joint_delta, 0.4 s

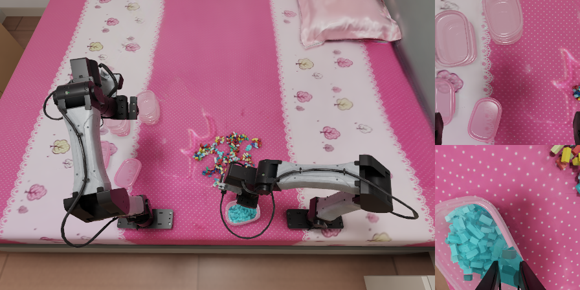R joints 77 82 55 -53 -1 1, 60 -44 101, 3 19 -98, 97 -24 -2, 16. L joints 12 77 98 -84 7 11, 275 349 317, 47 -2 -88, 0 -100 2, 98. Camera -183 38 966, 46 1 -89, 0 -100 -1

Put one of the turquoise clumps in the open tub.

R584425377574546651484
